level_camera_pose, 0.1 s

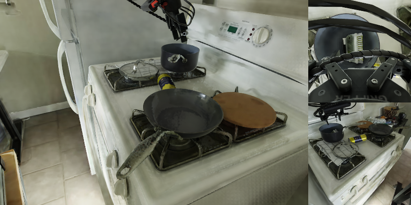R 111 183 772, 35 94 -2, 24 -11 -96, 83. Camera 351, 2 53 85, 100 -3 0
R528546443535594498524489404083

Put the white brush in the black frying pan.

R531547446537593497522488403083
